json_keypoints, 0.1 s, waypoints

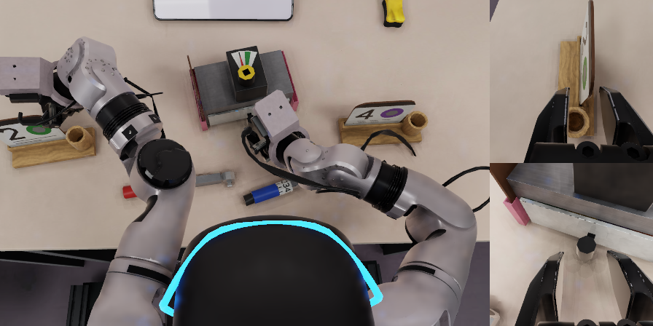R 330 -17 43, 67 44 -60, 54 -84 -1, 33. L 330 324 113, -11 69 -71, 99 14 -2, 24. Camera 62 15 671, 30 -1 -95, -4 -100 0
{"right": {"points": [249.1, -69.6, 114.6, 315.1, 5.8, 43.3, 344.1, -39.1, 42.8]}, "left": {"points": [343.9, 240.5, 198.0, 352.3, 326.8, 112.2, 308.4, 320.8, 113.2]}}

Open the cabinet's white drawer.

{"right": {"points": [261.3, -62.7, 103.7, 327.7, 11.8, 31.8, 356.8, -33.8, 31.7]}, "left": {"points": [342.5, 239.3, 198.4, 352.5, 326.0, 113.0, 307.3, 320.1, 113.8]}}
